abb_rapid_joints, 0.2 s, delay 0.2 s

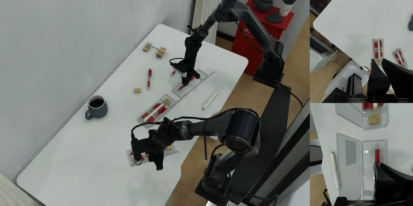R joints 8 139 -67 42 30 -103, 338 -180 33, -7 33 -94, 95 -26 -16, 10. L joints 8 76 -30 2 32 -39, 233 338 217, 25 3 -97, 67 -72 15, 24. Camera -26 742 1232, 30 -50 -82, -86 -51 0
T_ROB_R: MoveAbsJ [7.5,138.8,-66.8,42.2,30.0,-102.9], vmax, fine, tool0;
T_ROB_R: g_MoveTo 10.0;
T_ROB_L: MoveAbsJ [8.3,75.8,-30.4,2.1,32.5,-39.3], vmax, fine, tool0;
T_ROB_L: g_MoveTo 23.9;

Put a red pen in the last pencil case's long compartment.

T_ROB_R: MoveAbsJ [7.5,141.3,-68.4,44.5,28.9,-105.9], vmax, fine, tool0;
T_ROB_R: g_MoveTo 0.0;
T_ROB_L: g_MoveTo 24.4;
